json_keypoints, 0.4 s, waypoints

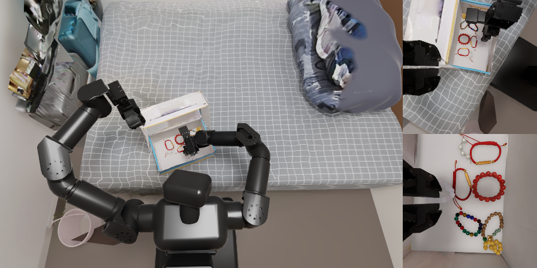R 383 20 64, 14 5 -99, 38 -92 1, 12. L 423 259 425, -10 -4 -99, -49 87 2, 4. Camera 7 -39 1360, 36 -1 -93, -2 -100 0
{"right": {"points": [366.5, 13.8, 182.5, 377.3, 34.6, 63.8, 389.5, 5.2, 64.0]}, "left": {"points": [434.7, 263.5, 544.0, 417.1, 269.7, 424.9, 429.1, 248.6, 424.5]}}

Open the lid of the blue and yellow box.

{"right": {"points": [369.2, 9.8, 167.5, 377.1, 36.6, 48.7, 393.8, -4.6, 48.8]}, "left": {"points": [434.9, 263.5, 544.1, 418.3, 267.8, 424.9, 428.1, 250.4, 424.6]}}
